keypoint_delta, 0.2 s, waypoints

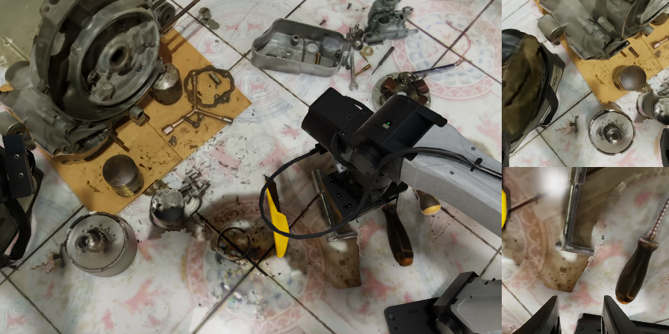R 162 722 198, 4 100 -4, 91 -2 42, 29. L -314 548 194, -8 88 47, 99 0 17, 98. Camera 862, 0 94 33, 100 0 0

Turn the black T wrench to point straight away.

R507478492493499495489501518 L500500500504500501495500500
